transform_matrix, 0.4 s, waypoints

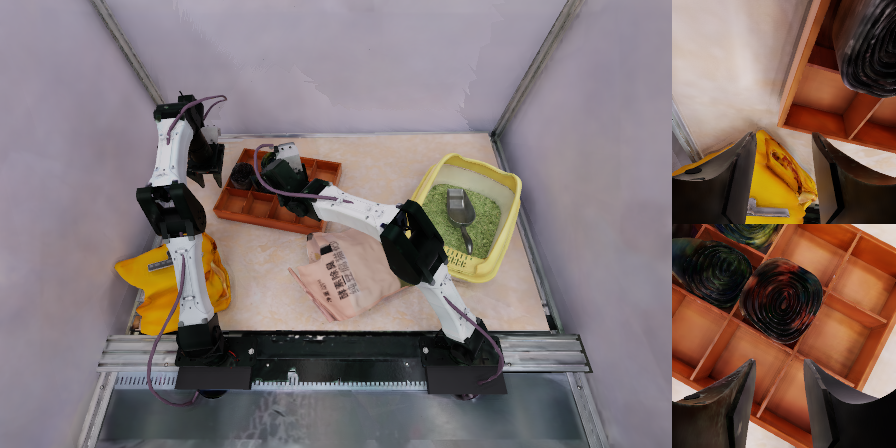R 423 123 127, 78 22 -58, 27 -96 0, 39. L 470 377 120, 13 6 -99, 2 -100 -6, 42. Camera -117 -26 874, 50 3 -87, 0 -100 -4
right matrix: 0.558 0.274 0.783 0.423 0.163 -0.962 0.220 0.123 0.813 0.005 -0.582 0.127; gripper: 0.039
left matrix: 0.992 0.023 0.126 0.470 0.015 -0.998 0.058 0.377 0.127 -0.056 -0.990 0.120; gripper: 0.042

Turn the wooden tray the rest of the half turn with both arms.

right matrix: 0.538 -0.221 0.813 0.415 -0.100 -0.975 -0.199 0.116 0.837 0.025 -0.547 0.097
left matrix: 0.971 -0.233 0.058 0.467 -0.232 -0.972 -0.016 0.374 0.060 0.002 -0.998 0.093; gripper: 0.039
